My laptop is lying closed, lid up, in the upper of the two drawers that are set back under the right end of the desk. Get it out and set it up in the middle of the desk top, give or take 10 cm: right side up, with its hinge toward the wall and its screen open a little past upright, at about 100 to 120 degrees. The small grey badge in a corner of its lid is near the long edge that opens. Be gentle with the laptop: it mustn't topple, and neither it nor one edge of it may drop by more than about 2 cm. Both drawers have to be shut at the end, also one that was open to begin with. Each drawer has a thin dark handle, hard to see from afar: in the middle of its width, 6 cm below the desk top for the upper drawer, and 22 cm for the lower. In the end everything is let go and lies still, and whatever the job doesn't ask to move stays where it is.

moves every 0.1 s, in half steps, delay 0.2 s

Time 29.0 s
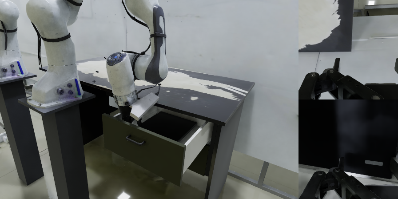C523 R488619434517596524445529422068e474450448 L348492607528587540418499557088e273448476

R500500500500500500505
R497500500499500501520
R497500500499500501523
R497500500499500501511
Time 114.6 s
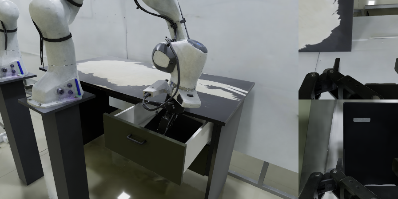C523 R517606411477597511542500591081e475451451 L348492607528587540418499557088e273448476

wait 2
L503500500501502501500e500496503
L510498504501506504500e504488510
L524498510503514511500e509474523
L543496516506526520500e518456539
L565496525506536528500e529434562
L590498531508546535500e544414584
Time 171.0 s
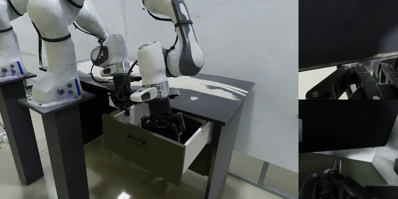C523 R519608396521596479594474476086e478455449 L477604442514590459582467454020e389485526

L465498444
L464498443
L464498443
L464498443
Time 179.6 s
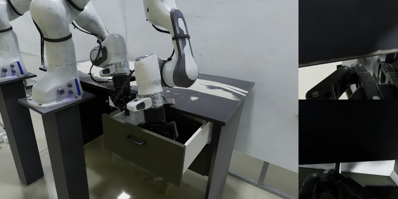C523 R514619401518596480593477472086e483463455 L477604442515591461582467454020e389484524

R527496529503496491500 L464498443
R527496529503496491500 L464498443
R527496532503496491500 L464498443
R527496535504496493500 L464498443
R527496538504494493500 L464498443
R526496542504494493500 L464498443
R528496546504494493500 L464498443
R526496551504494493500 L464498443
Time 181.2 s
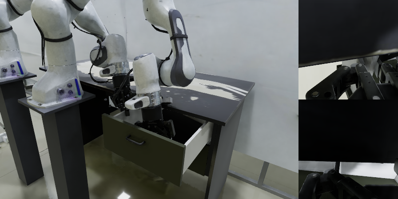C523 R511619405517597480593478472086e483463458 L477604442515591461582467454020e389484524

R543494536506496489500 L464498443
R543494536506496489500 L464498443
R543494536506496489500 L464498443
R543494536506496489500 L464498443
R543494536506496489500 L464498443
R543494536506496489500 L464498443
R537494531503496489500 L464498443
R534494525503496489500 L464498443
R524494515501496490500 L464498443
R516494507500496492500 L464498443
R508494497498496493500 L464498443
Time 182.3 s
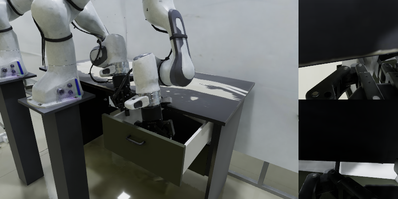C523 R511619405517597480593478472086e483463458 L477604442515591461582467454020e389484524

R500496489496496493500 L464498443
R500496489496496496500 L464498443
R498496490496496496500 L464498443
R501486496499492499500 L464498443
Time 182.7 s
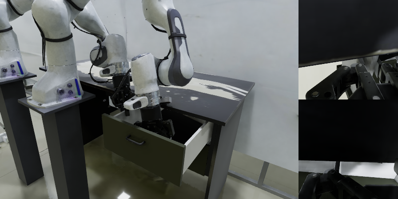C523 R511619405519596481593476471086e483462459 L477604442515591461582467454020e389484524

R504474499501490501500 L464498443
R507464507506478503500 L464498443
R509456511509468506500 L464498443
R509462517511462506500 L464498443
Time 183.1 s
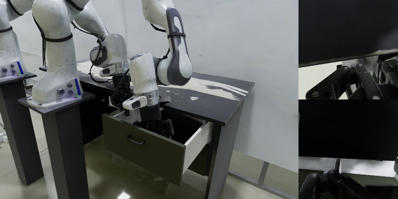C523 R511618404520596481593476473086e482461458 L477604442515591461582467454020e389484524

R507468518511458506500 L464498443
R506478523510454507500 L464498443
R503486525509452508500e478472479 L464498443
R503492531509452508500e483478492 L464498443
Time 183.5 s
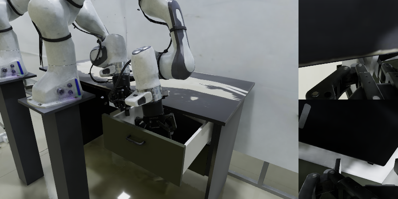C523 R513613407520598490597479492086e478455451 L477604442515591461582467454020e389484524

R502496535511452508500 L464498443
R499498535511452508500 L464498443
R495498531511452508500 L464498443
R490500527511452508500 L464498443
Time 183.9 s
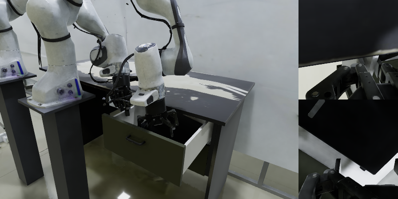C523 R514611410517598499597483516086e475451448 L477604442515591461582467454020e389484524

R486500523511452508500 L464498443
R483502520511452508500 L464498443
R482502516511452508500 L464498443
R482502516511450508500 L464498443
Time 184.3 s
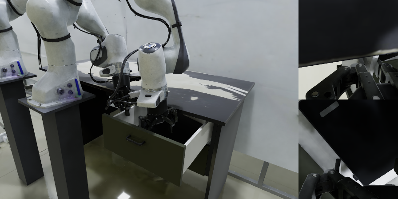C523 R514611414513599508591485539086e474449447 L477604442515591461582467454020e389484524

R480502514511448508500 L464498443
R482502513510446510500 L464498443
R482502513509446508500 L464498443
R483502514509446508500 L464498443
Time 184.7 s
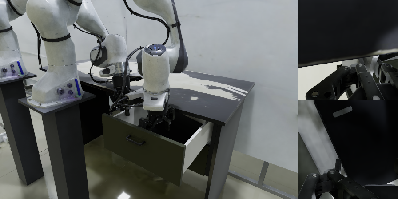C523 R512612417505598518578485561086e473449447 L477604442515591461582467454020e389484524

R485502513509446508500 L464498443
R490502507506460506500 L464498443
R499502501501474504500 L464498443
R504502496500486503500 L464498443
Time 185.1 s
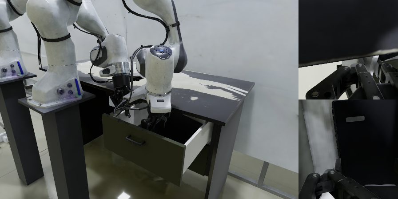C523 R509612420498597523563484576086e473449446 L477604442515591461582467454020e389484524

R506502494499490501500 L464498443
R506502494499492501500 L464498443
R506502491499492501500 L464498443
R506502494499494501500 L464498443
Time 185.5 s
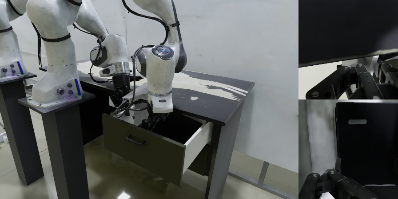C523 R508612421496597523559483579086e473448447 L477604442515591461582467454020e389484524

R504504496 L464498443
R501506496 L464498443
R500508497 L464498443
R499508496 L464498443
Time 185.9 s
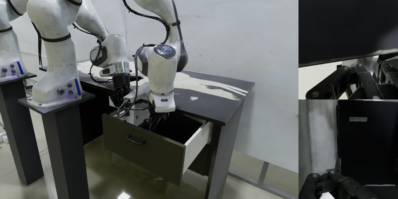C523 R509611420495597523556484581086e473448448 L477604442515591461582467454020e389484524

R499508496 L464498443
R499508496 L464498443
R500508497 L464498443
R500508497 L464498443
R500506500 L464498443
L464498443
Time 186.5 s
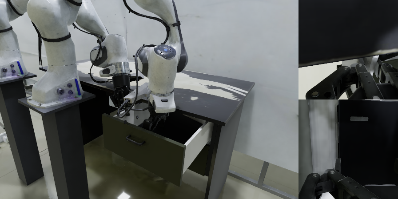C523 R509611420495597523556484581086e473449448 L477604442515591461582467454020e389484524

L464498443
L464498443
L464498443
L464498443
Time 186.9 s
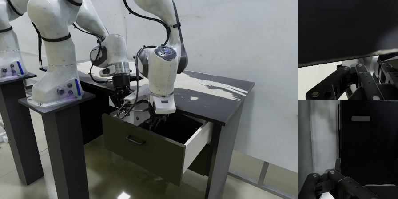C523 R509612419495597522556484581086e474450448 L477604442515591461582467454020e389484524

R500504500 L464498443
R500508500 L464498443
R499518499501500499500 L464498443
R497526497 L464498443
R500530497504502496500 L464498443
R501532499507504493500 L464498443
R504530499508504491500 L464498443
R506526500510506490500 L464498443
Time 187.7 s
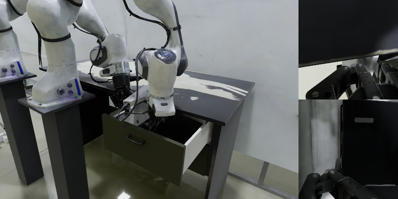C523 R508615420494597523555484582086e475451447 L477604442515591461582467454020e389484524

R507522501510506490500 L464498443
R510520504508506491500 L464498443
R510518507508504491500 L464498443
R511518508508504491500 L464498443
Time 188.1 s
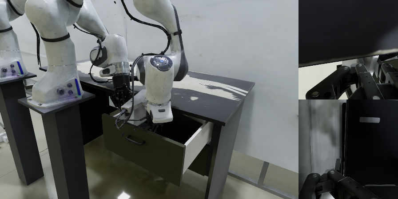C523 R507618419496596527554479581086e476454443 L477604442515591461582467454020e389484524

R509514508507506493500 L464498443
R509510506504506496500 L464498443
R507506504504506496500 L464498443
R507502504503506497500 L464498443
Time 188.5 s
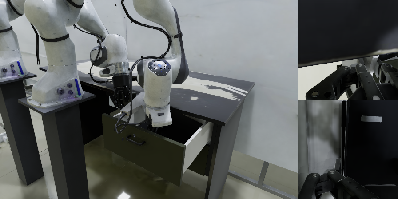C523 R508620420498596530554476581086e477455441 L477604442515591461582467454020e389484524

R507502504503506497500 L464498443
R507502504503506497500 L464498443
R506502503503504497500 L464498443
R504502501 L464498443
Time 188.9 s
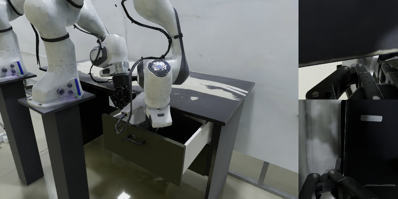C523 R508620420499595530554476580086e477456440 L477604442515591461582467454020e389484524

L464498443
L464498443
L464498443
L464498443
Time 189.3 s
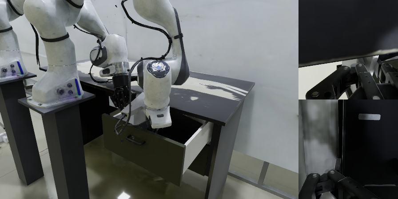C523 R509621420500595531555474579086e477456440 L477604442515591461582467454020e389484524

L464498443
L464498443
L464498443
R500500503 L464498443
L464498443
R503500506501500499500 L464498443
R506502508 L464498443
R507500510 L464498443
R509498514503500497500 L464498443
R514496520 L464498443
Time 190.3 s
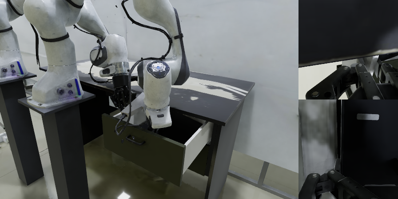C523 R509621421501595531555473579086e477456440 L477604442515591461582467454020e389484524

R517494525506500497500 L464498443
R522492532507500496500 L464498443
R526490539508500494500 L464498443
R526490539508500494500 L464498443
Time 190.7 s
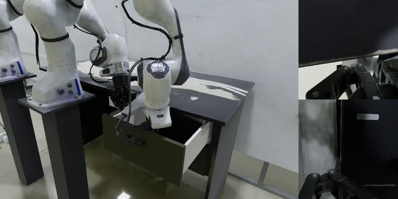C523 R509621421501595532555473579086e477456440 L477604442515591461582467454020e389484524

R529488542508498494500 L464498443
R532486548508498494500 L464498443
R535486550508498494500 L464498443
R538484556511498494500 L464498443
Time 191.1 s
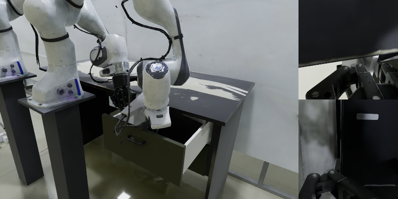C523 R509621421502595532555472579086e477456439 L477604442515591461582467454020e389484524

R542482560513498493500 L464498443
R543482562513498493500 L464498443
R543482562513498493500 L464498443
R543482562513498493500 L464498443
R543482562513498493500 L464498443
R543482562513498493500 L464498443
R542482563511498494500 L464498443
R542482563511498494500 L464498443
R542482563511498494500 L464498443
R542482563511498494500 L464498443
R542482563511498494500 L464498443
R542482563511498494500 L464498443
R542482563511498494500 L464498443
R542482563511498494500 L464498443
R542478563511498494500 L464498443
R543474562511498494500 L464498443
R542468560513498493500 L464498443
R542464560513498493500 L464498443
R540458562513498493500 L464498443
R540452562513498493500 L464498443
R540446562513498493500 L464498443
R539440560513498493500 L464498443
R539434560513498493500 L464498443
R539430560513498493500 L464498443
R539430560513498493500 L464498443
R540430559513498493500 L464498443
R539434560513498493500 L464498443
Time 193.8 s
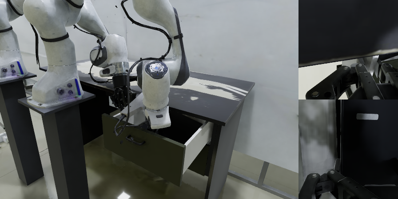C523 R509621421502595532555472578086e477456439 L477604442515591461582467454020e389484524

R539436560511498494500 L464498443
R539438560511498494500 L464498443
R539440560511498494500 L464498443
R539440560511498494500 L464498443
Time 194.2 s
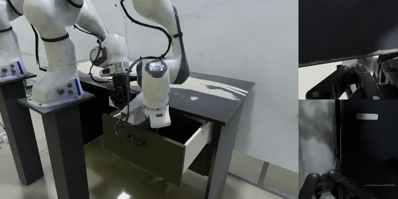C523 R509620421503594533556471578086e476455439 L477604442515591461582467454020e389484524

R539440560511498494500 L464498443
R539440560511498494500 L464498443
R539440560511498494500 L464498443
R539436560511498494500 L464498443
R538432559511498494500 L464498443
R538426559511498494500 L464498443
R538420559511498494500 L464498443
R536416560510498496500 L464498443
R536414560510496496500 L464498443
R535414562510496496500 L464498443
R533416560510498498500 L464498443
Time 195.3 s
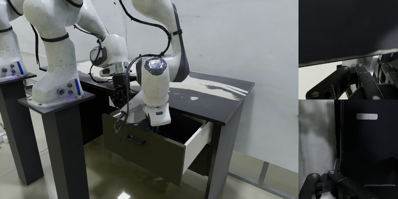C523 R510617421504594533555471578086e475453439 L477604442515591461582467454020e389484524

R532418562510498498500 L464498443
R529420562508498500500 L464498443
R529426562508498500500 L464498443
R526434562508498500500 L464498443
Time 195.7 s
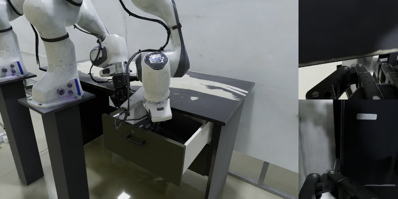C523 R511613420504594533555470578086e473450440 L477604442515591461582467454020e389484524

R526440562510498498500 L464498443
R525446563510498498500 L464498443
R523448562510498498500 L464498443
R523448562510498498500 L464498443
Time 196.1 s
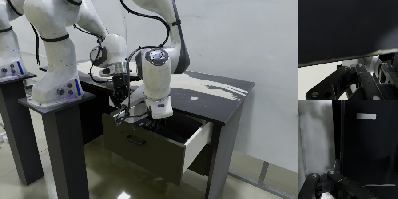C523 R511611420505594533555470578086e472448440 L477604442515591461582467454020e389484524

R523448562510498498500 L464498443
R523448562510498498500 L464498443
R523448562510498498500 L464498443
R523448562510498498500 L464498443
R523442562510498498500 L464498443
R523438562511498497500 L464498443
R525430563514498497500 L464498443
R523424562514498497500 L464498443
R523418562515496496500 L464498443
R521416562517496494500 L464498443
R519416561518496493500 L464498443
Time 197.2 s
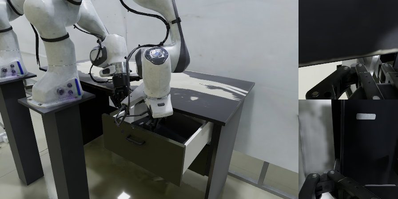C523 R512609420505594534555469578086e470447440 L477604442515591461582467454020e389484524

R516418558520496491500 L464498443
R514420558520496491494 L464498443
R511422555521494490494 L464498443
R508422552521494490490 L464498443
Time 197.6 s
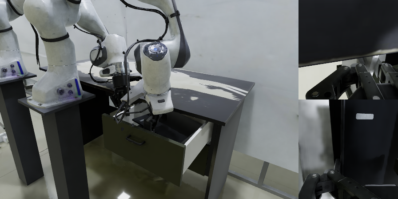C523 R513605421508592537555465576086e468444440 L477604442515591461582467454020e389484524

R509422556524494490495 L464498443
R508430555520494491500 L464498443
R509438559517494494500 L464498443
R506448559511494497500 L464498443
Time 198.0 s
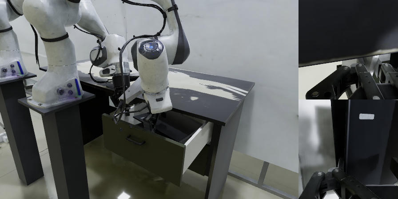C523 R513600420512590542553459574077e465442438 L477604442515591461582467454020e389484524

R505452558510494498500 L464498443
R505454558510494498500 L464498443
R505454558510494498500 L464498443
R505454558510494498500 L464498443
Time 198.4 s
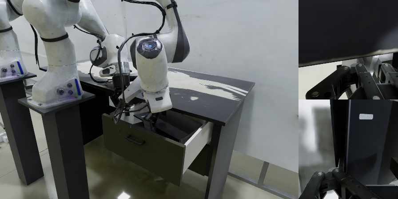C523 R513599420513589543553457573076e464441437 L477604442515591461582467454020e389484524

R505454558510494498500 L464498443
R505454558510494498500 L464498443
R505454558510494498500 L464498443
R504452557511494497500 L464498443
R504450554514494497500 L464498443
R502446552517494494489 L464498443
R501442551518494493489 L464498443
R501442548520496491483 L464498443
R505440555524494490493 L464498443
R505442552523496491488 L464498443
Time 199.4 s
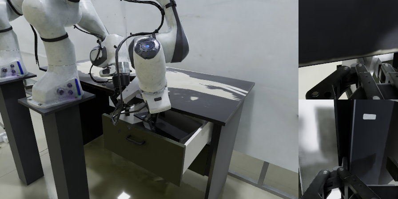C523 R512598419514588546551454573065e463441436 L477604442515591461582467454020e389484524

R505444555524496490493 L464498443
R505446552523496491488 L464498443
R504448554523496491493 L464498443
R504452551523496491488 L464498443
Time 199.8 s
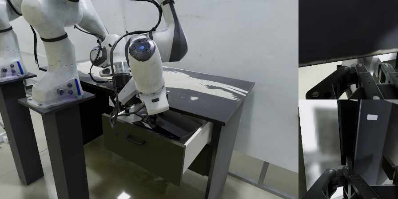C523 R512596418517585550549449571054e461440434 L477604442515591461582466454020e389484524

R504452554524496490493 L464498443496500504490
R504454551522496488488 L464498443496500504490
R504456551524496490494 L464498443496500504490
R502458549523498491489 L464498443496500504490
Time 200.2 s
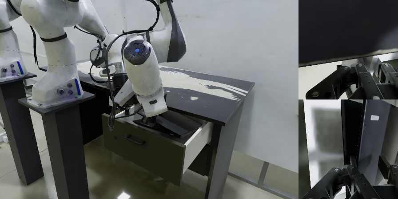C523 R511594417519582554547444568042e460440432 L477604442515591461582466454020e389484524

R502460549523498491494 L464498443496500504490
R503466548518498493494 L464498443496500504490
R502468549515496496500 L464498443496500504490
R503472548513496498500 L464498443496500504490
